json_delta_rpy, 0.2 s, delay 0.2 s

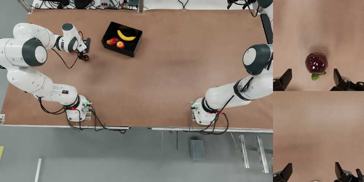R 526 -570 482, -7 -2 -100, -4 -100 2, 89. L 424 508 82, 1 7 -100, -100 2 -1, 85. Camera -206 13 1176, 27 2 -96, 3 -100 -1

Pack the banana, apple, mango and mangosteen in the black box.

{"left": {"position": {"x": -0.8, "y": 1.0, "z": -0.4}}}
